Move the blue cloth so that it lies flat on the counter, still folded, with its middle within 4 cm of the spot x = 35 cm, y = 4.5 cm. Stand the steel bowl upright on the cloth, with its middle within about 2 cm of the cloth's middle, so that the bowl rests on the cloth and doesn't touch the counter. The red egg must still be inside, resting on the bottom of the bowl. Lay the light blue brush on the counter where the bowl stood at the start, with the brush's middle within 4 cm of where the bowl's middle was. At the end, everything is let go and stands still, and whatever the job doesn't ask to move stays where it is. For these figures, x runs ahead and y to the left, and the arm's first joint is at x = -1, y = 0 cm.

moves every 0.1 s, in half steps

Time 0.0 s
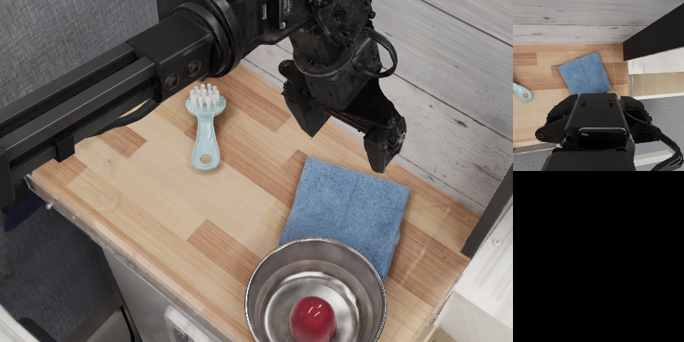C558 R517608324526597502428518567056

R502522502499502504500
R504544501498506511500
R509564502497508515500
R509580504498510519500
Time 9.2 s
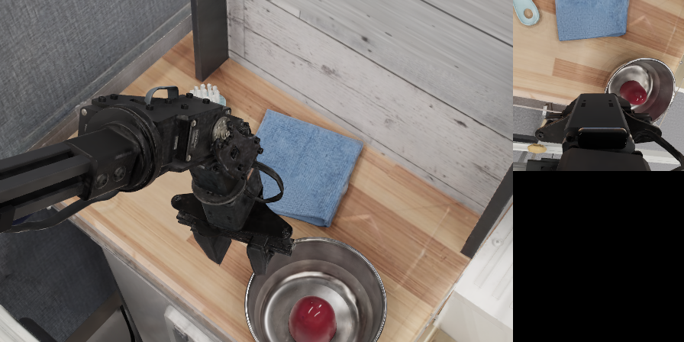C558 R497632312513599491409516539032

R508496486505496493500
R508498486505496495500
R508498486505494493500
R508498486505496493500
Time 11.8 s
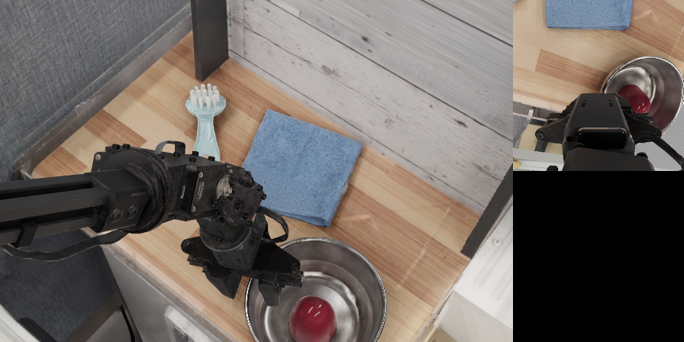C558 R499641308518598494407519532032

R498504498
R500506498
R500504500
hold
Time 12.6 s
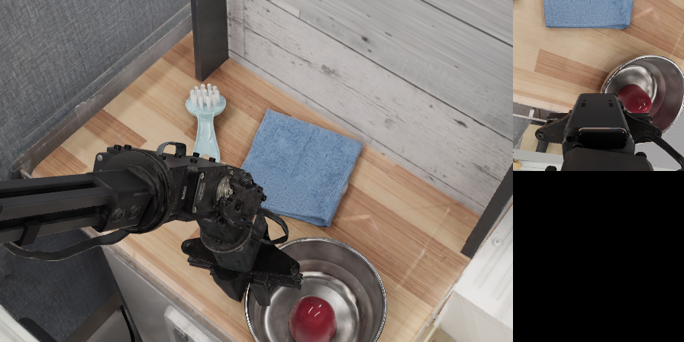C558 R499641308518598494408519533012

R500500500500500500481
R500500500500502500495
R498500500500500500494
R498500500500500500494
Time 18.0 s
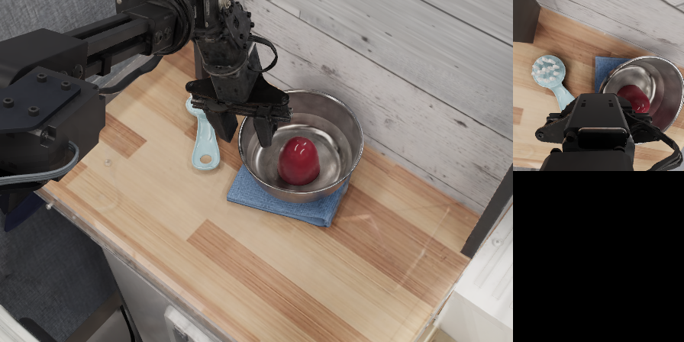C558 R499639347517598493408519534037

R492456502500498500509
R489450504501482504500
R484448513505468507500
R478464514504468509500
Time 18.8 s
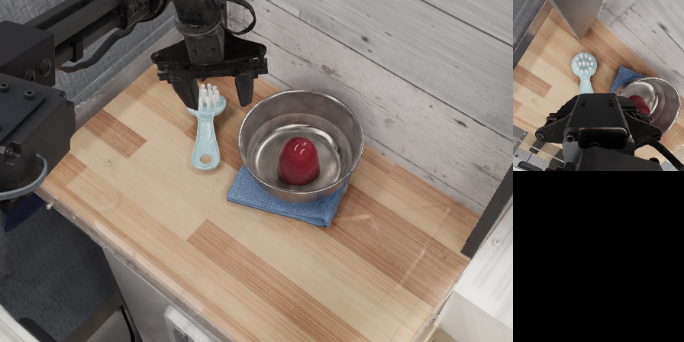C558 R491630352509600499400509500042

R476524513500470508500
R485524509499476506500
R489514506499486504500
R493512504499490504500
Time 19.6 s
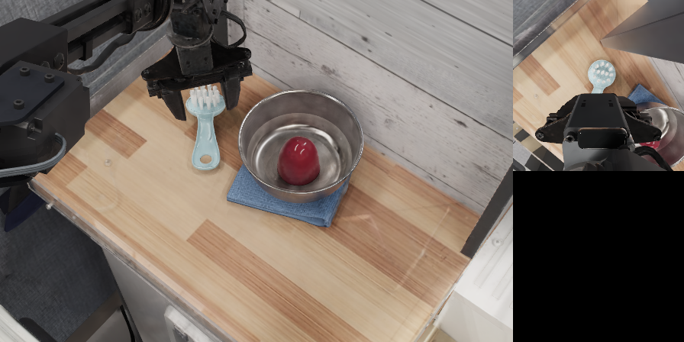C558 R488636354503600499403503477042

R496516501499488504500
R500508498498494502500
hold
hold
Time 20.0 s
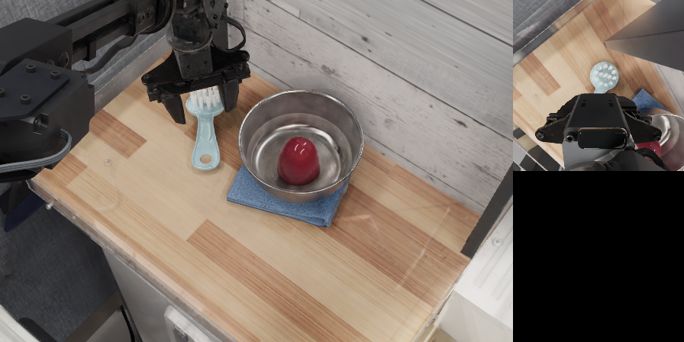C558 R488637354502600499404502474042

hold
hold
hold
R501516496
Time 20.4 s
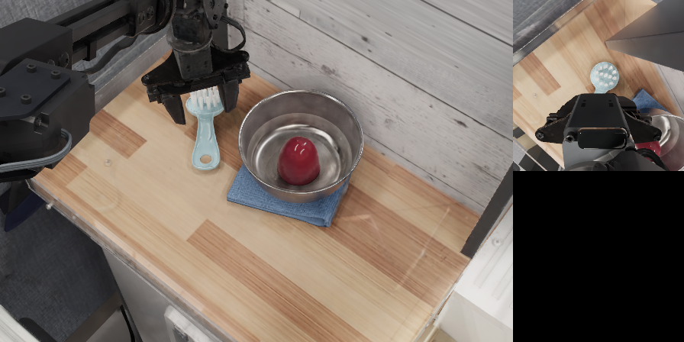C558 R488638355502600500404502473042

R501528494500496500500
R501530494
R500526490
R501520494
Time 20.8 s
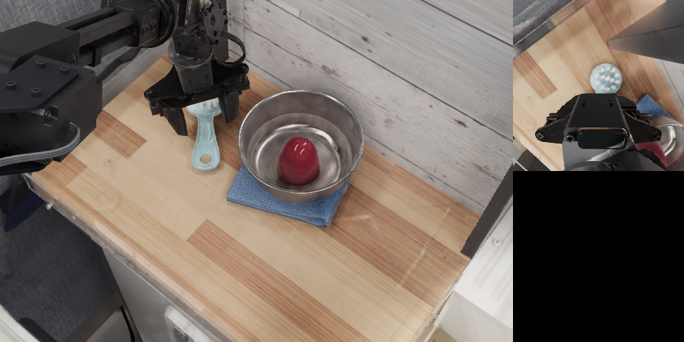C558 R488642354503600500404503471042

R501518496
R501518496
R499520494
R501520494
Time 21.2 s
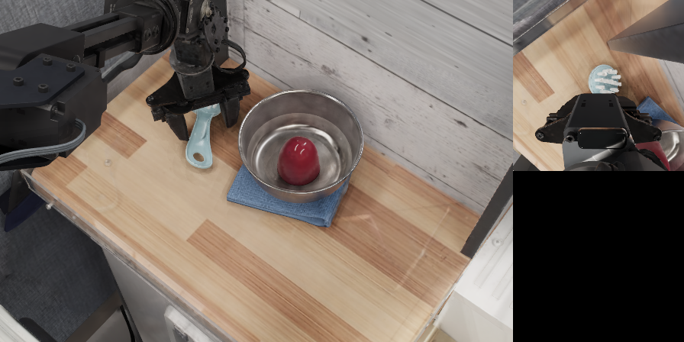C558 R488645354503600501404503471042

R501518494
R502508498
R500504498
hold
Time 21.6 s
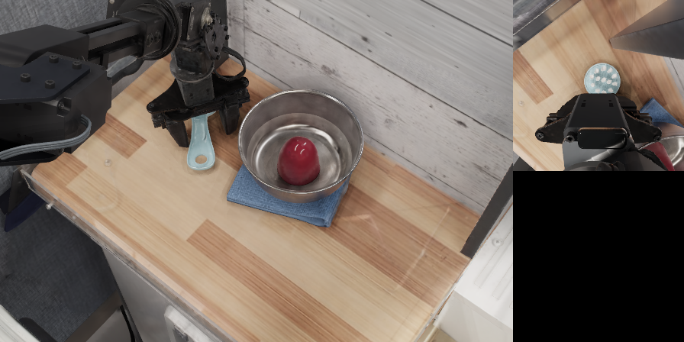C558 R488647354503600500404502471042

hold
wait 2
R500502498500498500460
R502502498500498500460
R502502498498500500471
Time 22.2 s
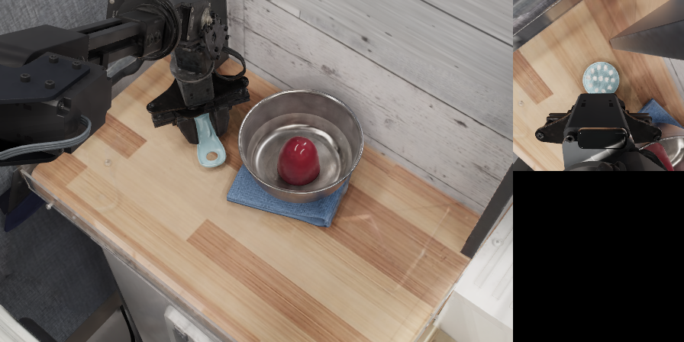C558 R488647354503600501405503470021

R500500498498500500479
R502500498500500500479
R502502498500500500479
R500486500
R500474498
R505456493
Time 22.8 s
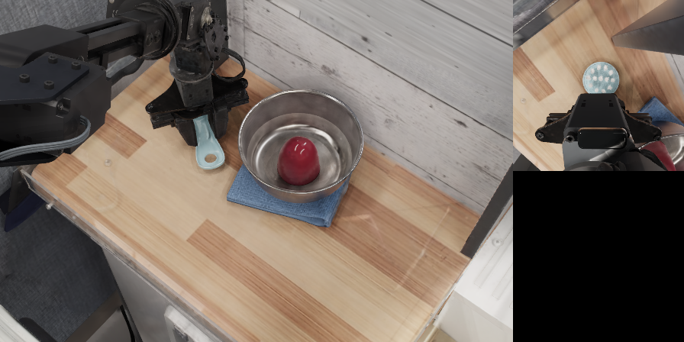C558 R487645353502600498405501470021

R508440490
R509454496
R506476499
R502490500
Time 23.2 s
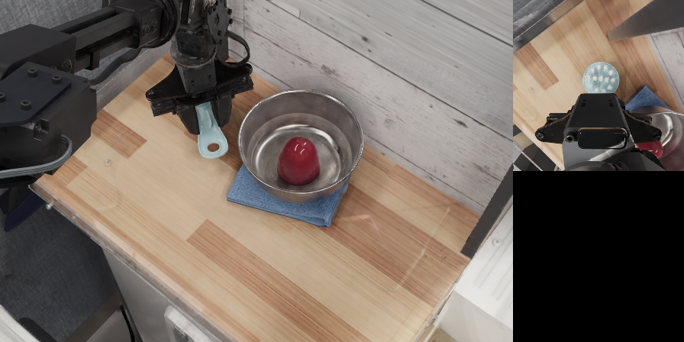C558 R489639352502600500405502470021

R500492502
R500492502
R500494500
R500494500
R500496502
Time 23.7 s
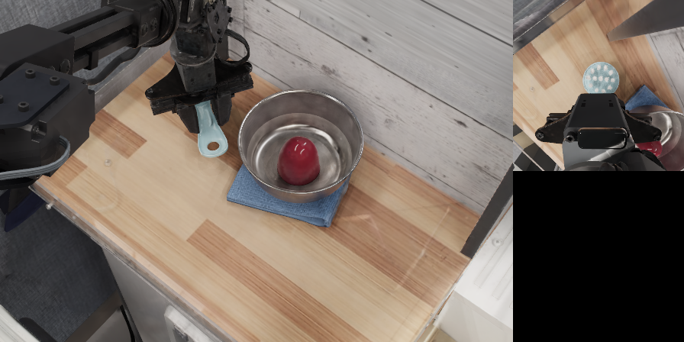C558 R489639352502600500405502470021

hold
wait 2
R497490494
R496482489
R489478463
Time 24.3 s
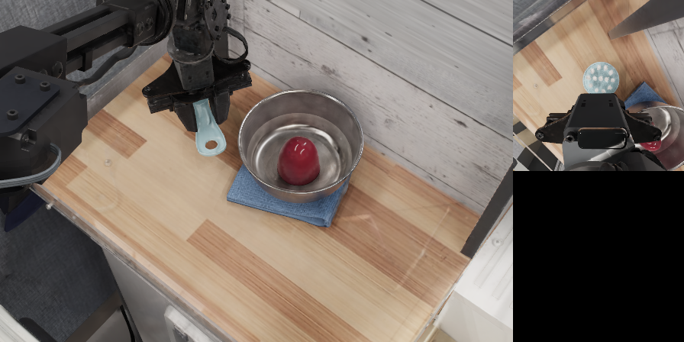C558 R488636350502600500405502470021

R483478442
R486482448
R494488448
R500494437
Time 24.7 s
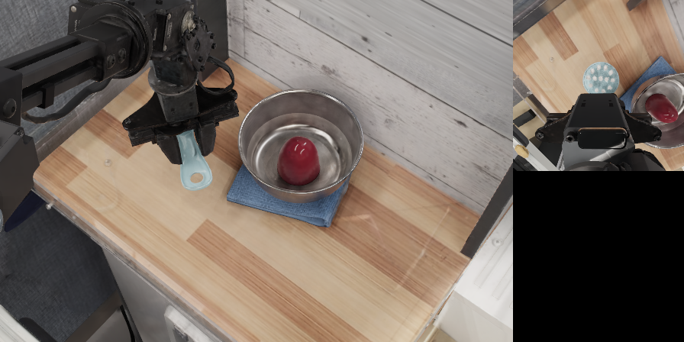C558 R485634338502600498405501469021

R502496428
R513498430
R521500431
R525502432
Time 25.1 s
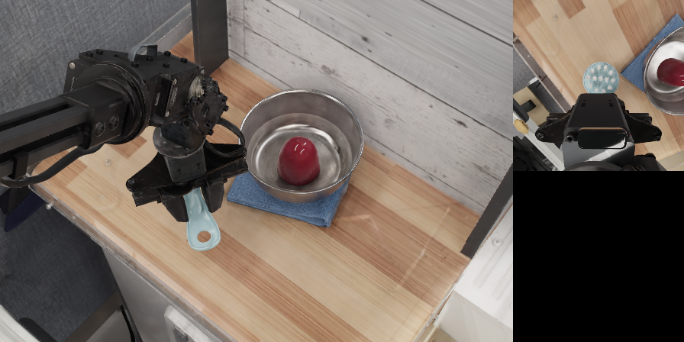C558 R488634324502600498405501468021

R534506436
R543512441
R548512444
R554516451
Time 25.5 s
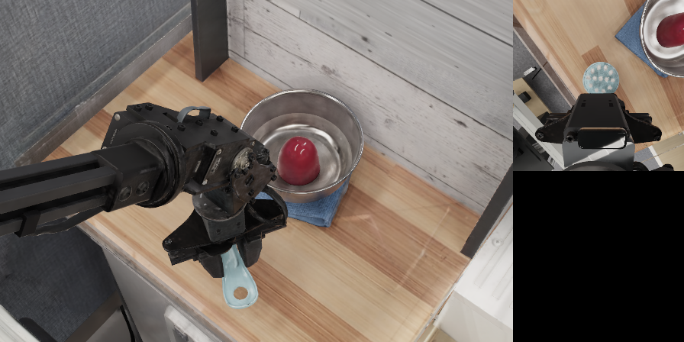C558 R495636313502600498405501468021

R559518456
R559520460
R538516476500506502490
R534518485
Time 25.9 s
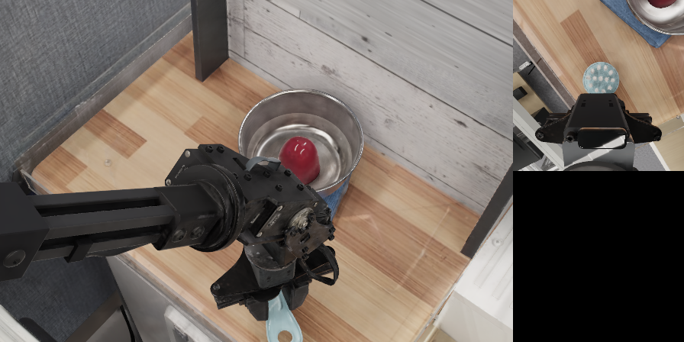C558 R505639305501600498405501469021

R537522491
R537524491
R531520492
R527514495
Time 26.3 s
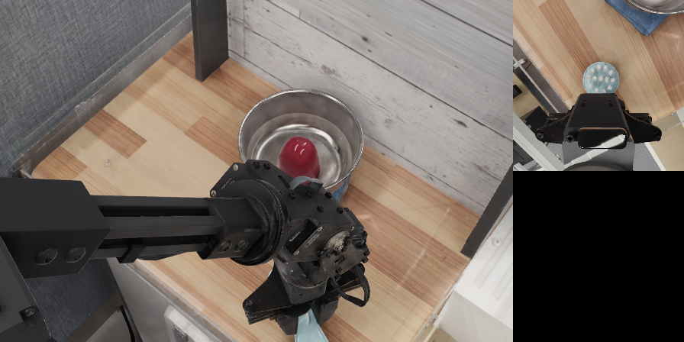C558 R510642303501600498405500469021

R522512496
R514514499
R508518500
R507518503
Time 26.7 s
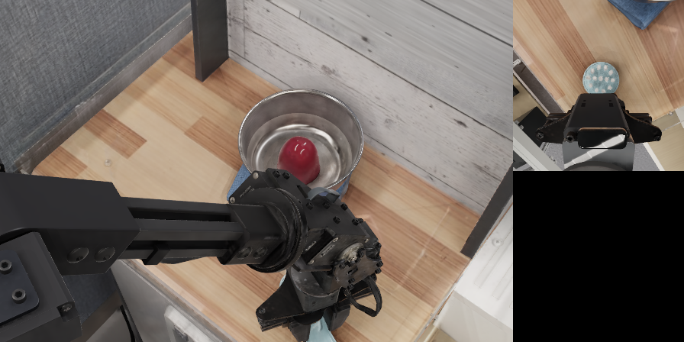C558 R513645302501600498405501470021

R505518503
R504516501
R504510501
R502506502
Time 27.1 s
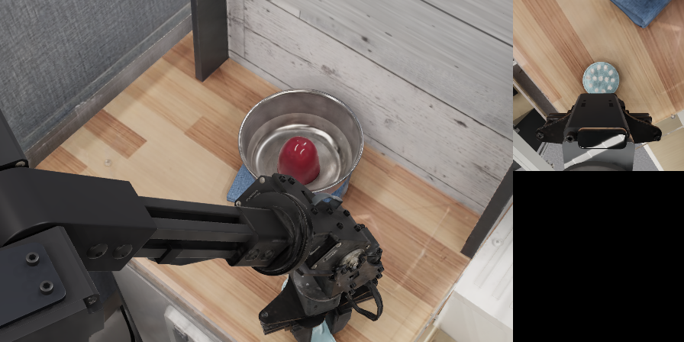C558 R513647302501600498405501470021

hold
hold
hold
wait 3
R500500500500500500517
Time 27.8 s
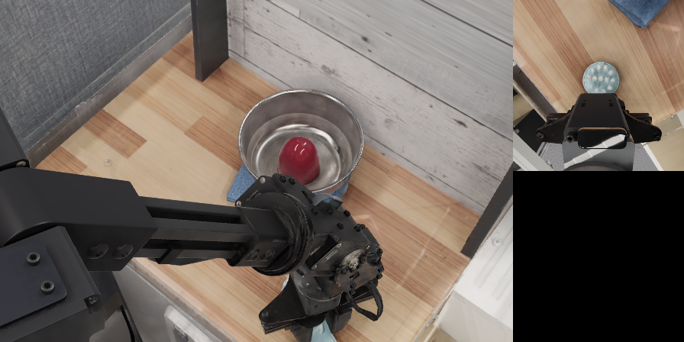C558 R513647302502600499405501470022

R502500500500500498517
R500486500500500500514
R498472498
R500450500
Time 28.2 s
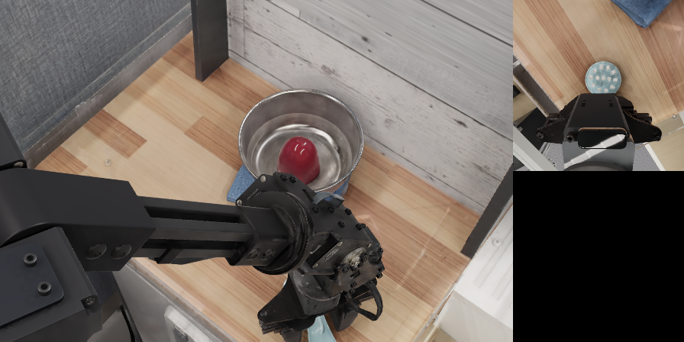C558 R513645302500600498405499470037

R504428501
R507420503501500494500
R506420501
R504448501
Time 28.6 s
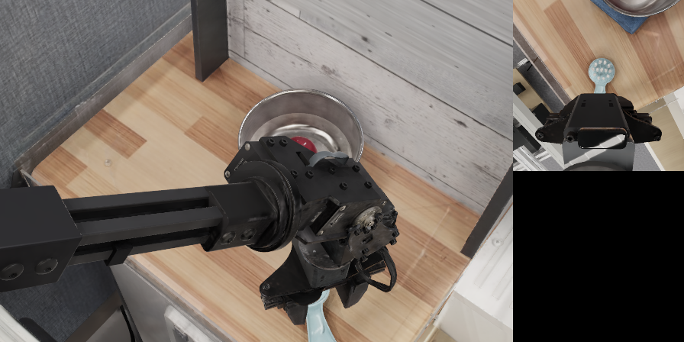C558 R513632303500600499405500469037

R502476502
R500492498
R500494498
R500492498
R500492498
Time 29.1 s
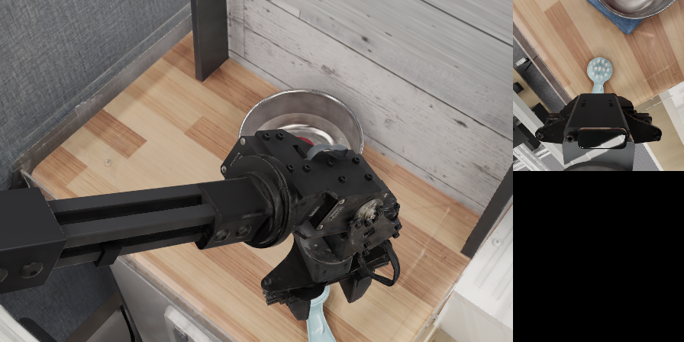C558 R513631302501600499405501469037

R500494500
hold
hold
hold
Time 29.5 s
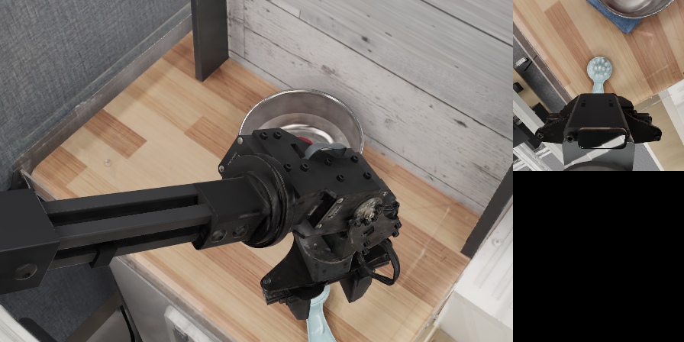C558 R513630302502600499405501469037

hold
hold
hold
hold
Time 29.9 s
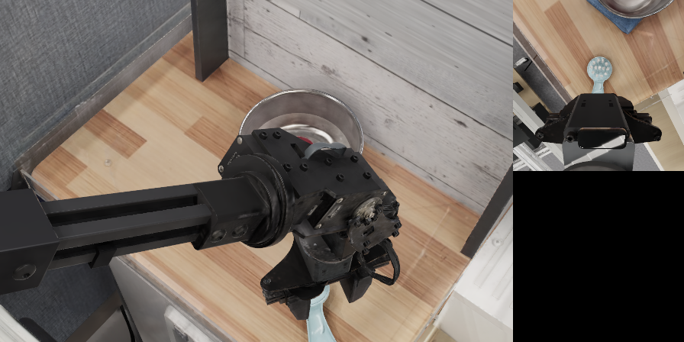C558 R513630302502600499405501469037

hold
hold
hold
hold
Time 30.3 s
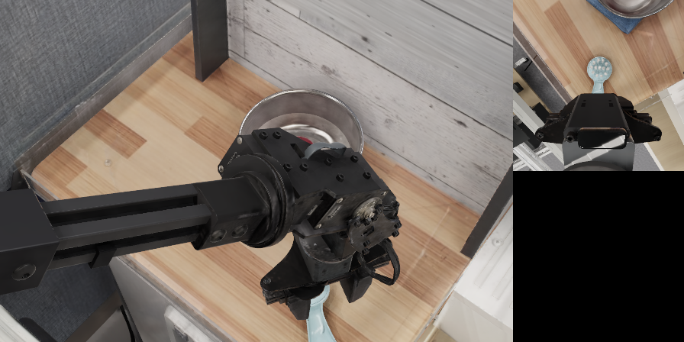C558 R513630302502600499405501469037

hold
hold
hold
hold
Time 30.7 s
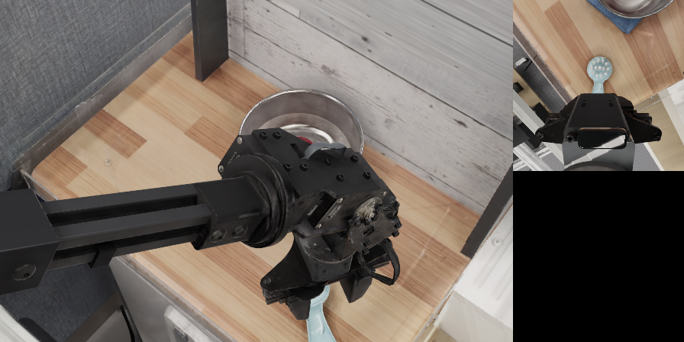C558 R513630302502600499405501469037

done
